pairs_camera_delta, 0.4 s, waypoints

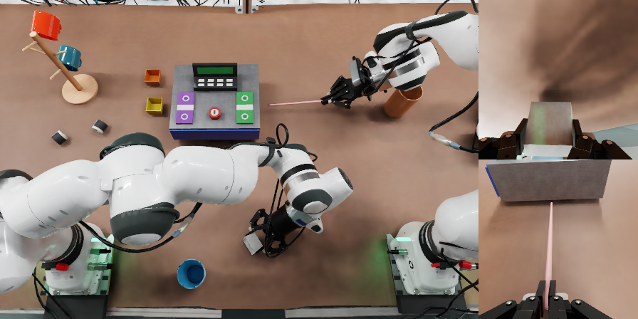R 308 -212 1126, -74 28 61, -2 -92 39, 7. L 43 257 964, -64 60 48, 53 80 -29, 53. Camera 1033, -1 -36 -93

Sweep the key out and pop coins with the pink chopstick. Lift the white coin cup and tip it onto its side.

R: position x=-5 y=-5 z=+20 rotation rx=+1.9 ry=-0.1 rz=+1.6 grip=-7 | L: position x=+6 y=+8 z=+7 rotation rx=-1.3 ry=+0.0 rz=-0.5 grip=-40
